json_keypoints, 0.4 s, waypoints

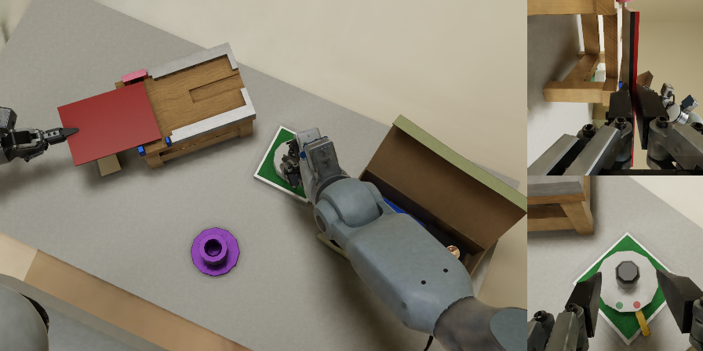R 486 -94 152, 40 41 -82, 71 -70 -1, 48. L 349 312 152, 66 -75 -6, 5 -4 100, 5. Camera 140 -180 1380, 22 10 -97, 41 -91 0
{"right": {"points": [437.8, -143.3, 250.4, 461.3, -70.1, 152.2, 509.8, -118.0, 151.7]}, "left": {"points": [269.8, 401.9, 159.5, 349.6, 311.6, 164.3, 348.5, 312.7, 139.4]}}

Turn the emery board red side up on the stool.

{"right": {"points": [437.5, -143.4, 250.4, 460.5, -69.7, 152.2, 510.0, -118.5, 151.7]}, "left": {"points": [273.0, 400.5, 151.3, 353.1, 310.7, 154.6, 352.3, 311.4, 134.7]}}
